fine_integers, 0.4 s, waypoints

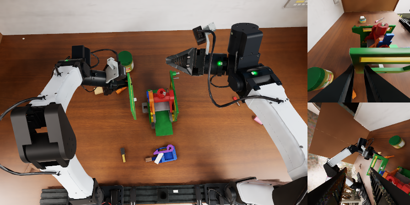R 365 -24 328, 21 96 -20, 43 -27 -86, 50. L 405 124 139, 12 -85 -51, -99 -12 -5, 20. Camera 67 31 785, 36 0 -93, -2 -100 -1
36477,-2401,32840,-17784,-2533,-5174,5041,40523,12419,13873,16869,-15433,10120,2010

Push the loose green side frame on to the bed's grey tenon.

36531,-2384,32765,-17781,-2592,-5229,5172,39757,11648,9722,16779,-15153,9451,0
